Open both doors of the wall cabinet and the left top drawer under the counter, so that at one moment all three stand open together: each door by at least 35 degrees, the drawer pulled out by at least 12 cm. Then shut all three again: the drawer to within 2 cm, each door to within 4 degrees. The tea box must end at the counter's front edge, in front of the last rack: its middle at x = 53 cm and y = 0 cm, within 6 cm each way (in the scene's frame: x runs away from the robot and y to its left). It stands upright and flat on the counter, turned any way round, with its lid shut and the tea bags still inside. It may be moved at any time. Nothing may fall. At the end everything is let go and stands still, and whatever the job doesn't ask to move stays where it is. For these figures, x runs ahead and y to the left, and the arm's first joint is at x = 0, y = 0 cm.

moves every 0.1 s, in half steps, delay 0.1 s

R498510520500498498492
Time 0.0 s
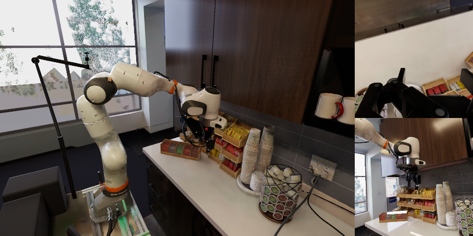C521 R533633476497597525468476592088e418542446

R497518540500494496492
R495530566502492494494
R494538584502490492500
R494542590502490492500
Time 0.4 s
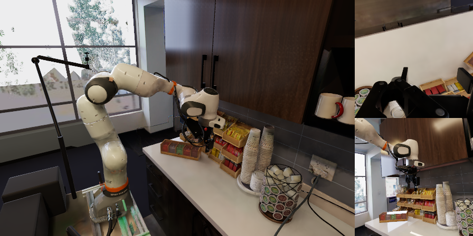C521 R533637482499597525464477590080e419542447

R494544592504490492500
R494544592504490492500
R494544592504490492500
R495532566504494494500
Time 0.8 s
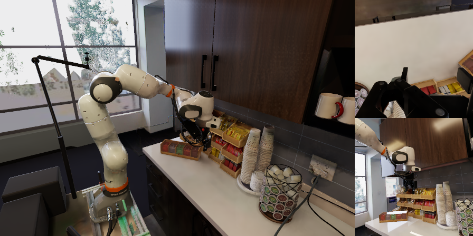C521 R532642494501597525458478588080e420542449

R496530568504494494500
R498532570504494494500
R496536584504492494500
R498530568502492496500
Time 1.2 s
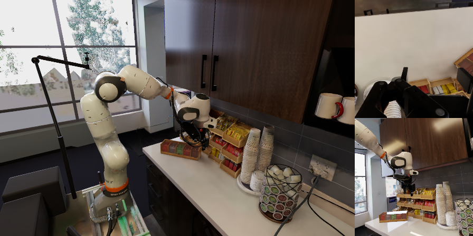C521 R531647505503597526453479586080e422542451

R498534570502492494500
R500534574504492494500
R498538584504490492500
R497530566504492494500
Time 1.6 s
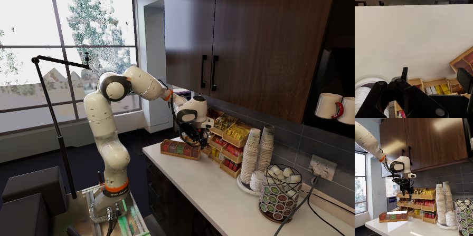C521 R530653517505596526448480583080e426542456

R498534568504492494500
R500534572504490494500
R498538584504488492500
R500530568502490494500
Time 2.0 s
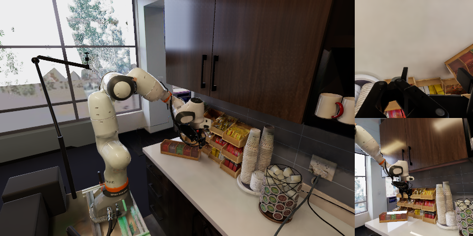C521 R529658527507596527444481581080e430543460

R502532572502490494500
R506532576504490494500
R508534590504488492500
R510526574504490494500
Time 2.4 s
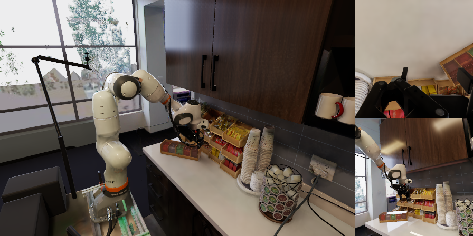C521 R527663537509596528439483578080e433544465

R510528578504490494500
R512530582504490494500
R512532592504488492500
R512526576504490494500
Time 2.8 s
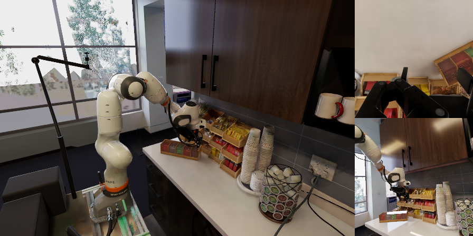C521 R527667546510595529436485575080e437546470

R512530580504488494500
R512530584504488494500
R512534594504488494500
R512526578504490494500
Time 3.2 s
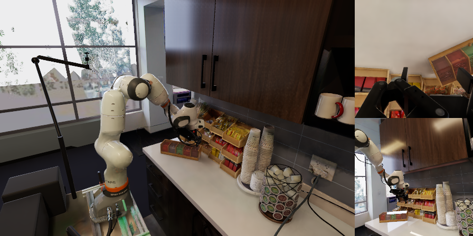C521 R526671556512595530431486571080e441549476

R514528582504490494500
R516530586504490494500
R516532598504488492500
R514526580502490494500
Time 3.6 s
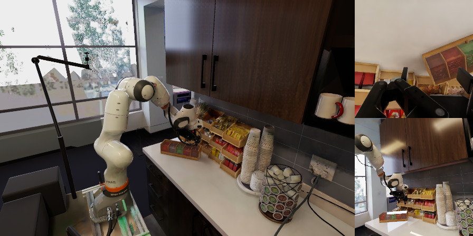C521 R526676567513594531428487568080e445552482

R516528584502488492500
R518530586502488492500
R518532596502488490500
R518526578502490492500
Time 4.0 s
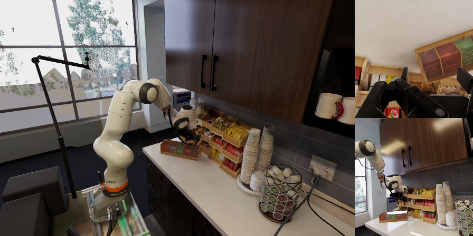C521 R526680578514593533424489564080e448557488

R518528582502490492500
R518528588502490492500
R520530598502490492500
R518524582502492494500
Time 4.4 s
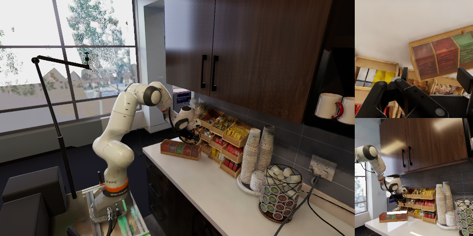C521 R527684590516593534419492559080e451563496

R518526586502492492500
R520528590502492492500
R520530600502492490500
R520526582502494492500
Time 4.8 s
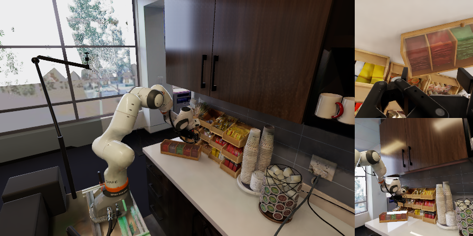C521 R527688601516592536416494554080e453569502

R522528586502494492500
R524530587502492490500
R526532597502492490500
R524526579500494492500
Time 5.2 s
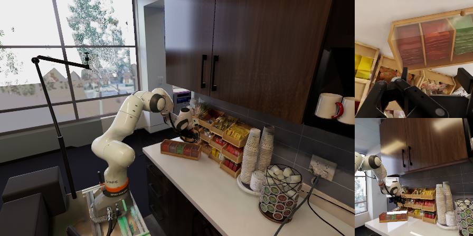C521 R527692611517591537414496551080e455576507

R522530584500494492500
R520534586500492490500
R520538596500490490500
R518532578500492492500
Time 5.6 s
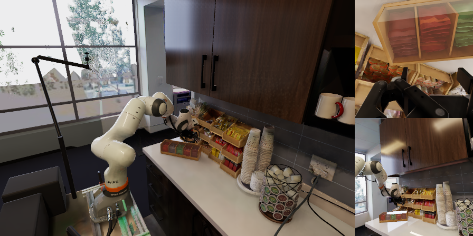C521 R528696621519590539412499547080e456585513

R518534576500494494500
R518532570498494494500
R518528568498494494500
R517524564498494494500
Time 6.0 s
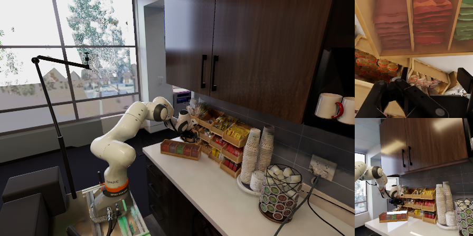C521 R528701631520589541410501543080e456594518

R515522556500496494500
R515516542498498494500
R515512534
R515510530498498496500
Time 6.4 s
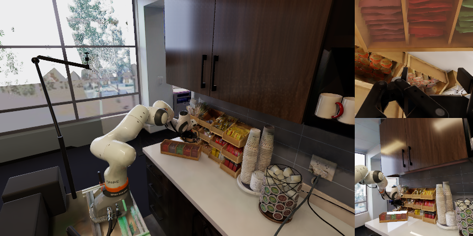C521 R528704637520589541408502540080e457602521

R513508530
R513508528
R511510528498498496500
R511510528
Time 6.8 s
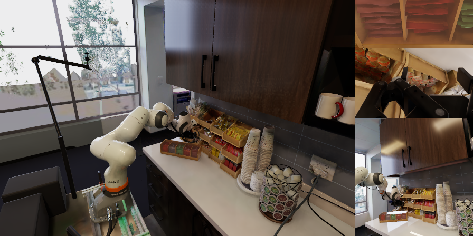C521 R528706641520589542408503539080e457607522

R509508524
R510504518
R510502512
R510500508
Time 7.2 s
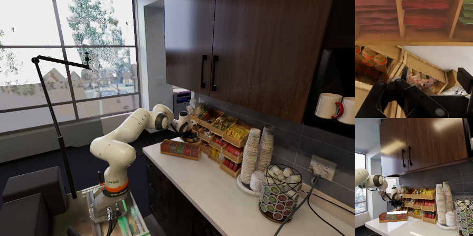C521 R528707643520588542408503538080e457610523

R510498506
R510498504
R508498504
R504500504
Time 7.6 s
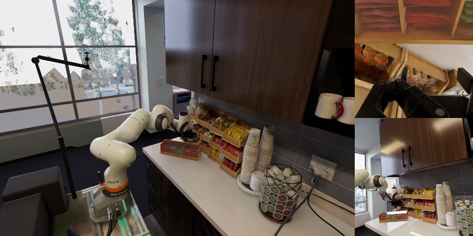C521 R529706643521589541408504538080e457611523

hold
hold
hold
hold
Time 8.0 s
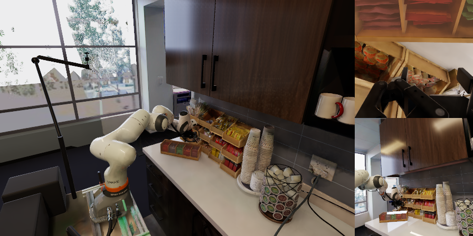C521 R529707644522589541408505538080e457613523

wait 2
R500518498
R498538496
R496556492
R496564490
R494548480
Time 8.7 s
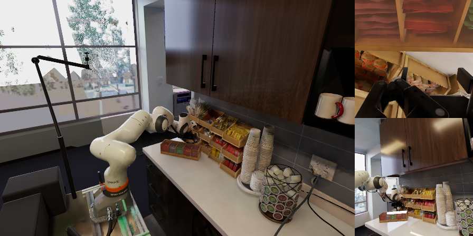C521 R529713642521590539408505538080e457615523

R491526474
R489508456502508502500
R485498440498514506500
R478490424494520512500
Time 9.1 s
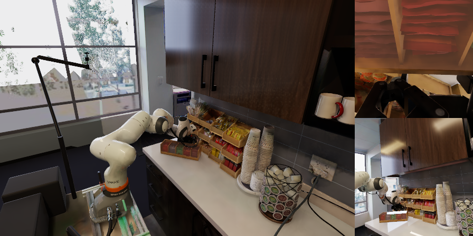C521 R529718640522589540408505540080e457616523

R474486413492524514500
R468488405490528516500
R462490399490530516500
R456492397490532518500
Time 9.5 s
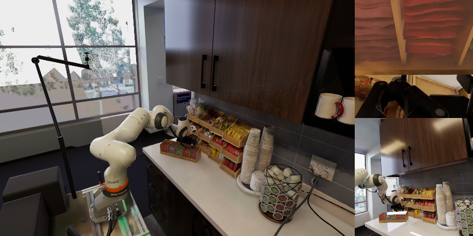C521 R528717631522591534414502551080e455607523

R450494397490532518500
R446494397490532518500
R442496397490532518500
R438494399490532518500
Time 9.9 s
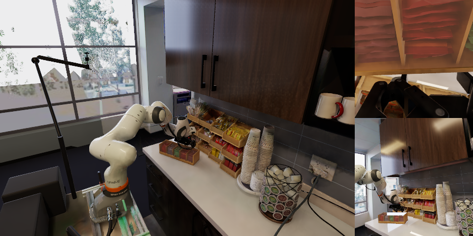C521 R525717622521594528422499562080e453599522

R434494399490532518500
R430494402490532516500
R426494404492532514500
R422494406492530514500
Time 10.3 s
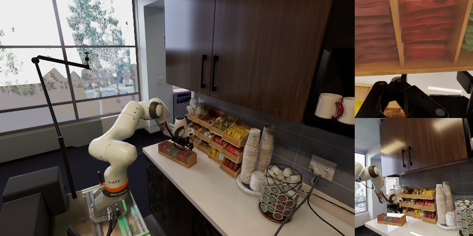C521 R520717612520596522432498573080e448592521

R420494408494530512500
R418492410496528510500
R418492412496528510500
R436482429498522508500
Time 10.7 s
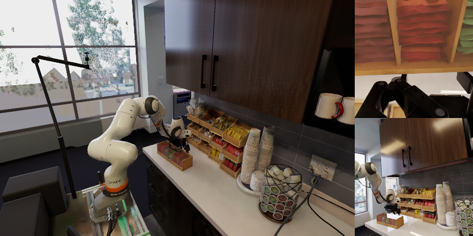C521 R512718603519597515444498583080e442586521

R455472445500516506500
R477452465502510506500
R491436476502506506500
R488408488502498504500
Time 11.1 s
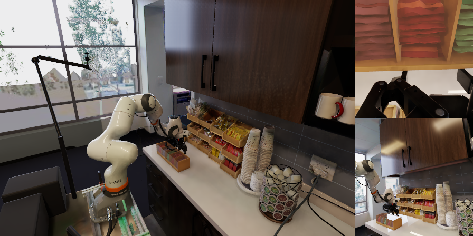C521 R510713600520597514449498586080e439580519

R478384498500490504500
R450404515500472502500
R429432526500458500500
R415468530500448500500
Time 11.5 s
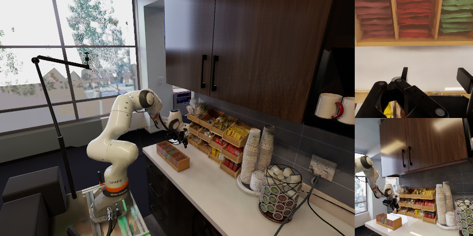C521 R510700604520597516444498583080e437575516

R409496532500442498500
R409506532500440498500
R415506536502440496500
R419504540504440496500
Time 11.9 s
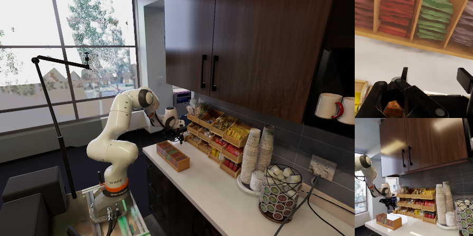C521 R498698612517596520425499566080e435574515

R423502544506438494500
R425500548506438494500
R427500550506438494500
R427500554506438494500
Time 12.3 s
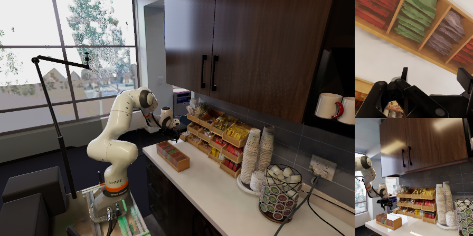C521 R487699619513596525410501543080e436574515

R429504558508438494500
R429506562508438494500
R431510564508440494500
R433512566508440494500
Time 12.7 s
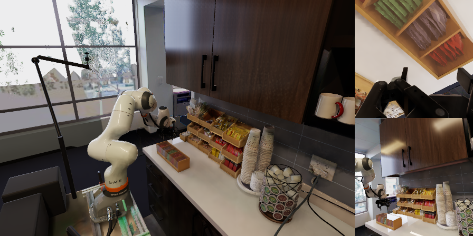C521 R476699627508595530401503516080e437576516

R436514567508440494500
R440518569508438494500
R445520567506442494500
R459518553504454496500
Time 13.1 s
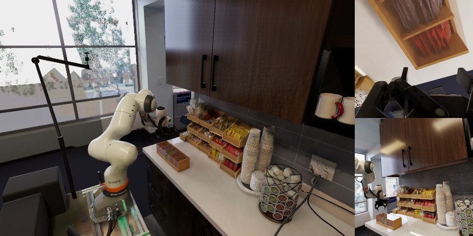C521 R466701638502594534401507485080e439581519

R465518547504460498500
R469516543504464498500
R471512539504468500500
R473510535504472500500
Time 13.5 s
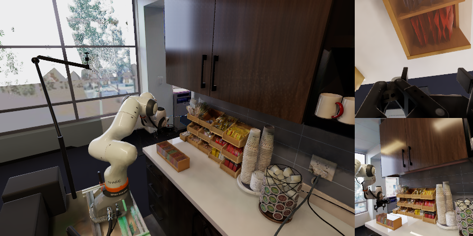C521 R463703643499594534405509472080e441586521

R475508531502474500500
R480504520502480500500
R480504518502482502500
R480502518504482502500
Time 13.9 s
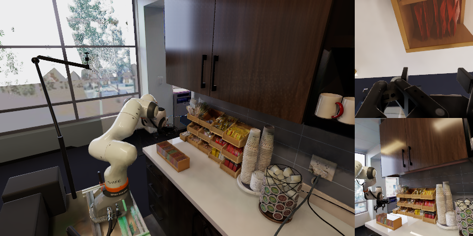C521 R462705646497594534407510464080e442590523

R478504518504480502500
R476504521504480500500
R478502516502484502500
R480500512502486502500
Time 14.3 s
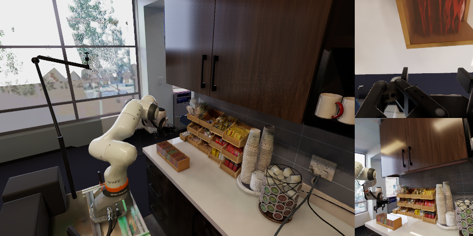C521 R461706648496594535409511459080e442592524

R482498508502490502500
R484496506502490502500
R484496504502490502500
R482496504502490502500
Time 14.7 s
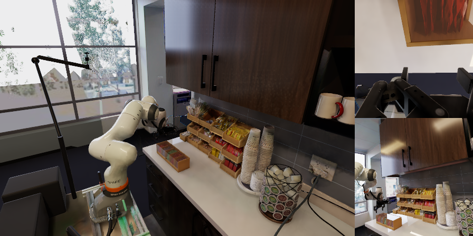C521 R460707649495594534410511458080e442593524

R486496502502492502500
R492498500
R496498500
hold
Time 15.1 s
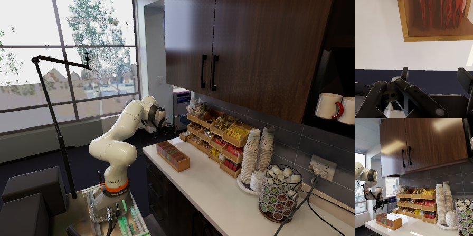C521 R458706650493593535412511454080e443593524

hold
hold
hold
R498520494500498500500
R496538490498496500500
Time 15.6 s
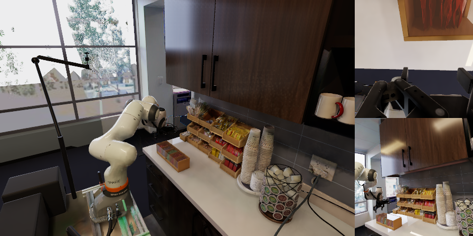C521 R458706650493593535412511454080e443594524

R496556484498492500500
R496566482498490500500
R506552478500492500500
R515534474502494498500
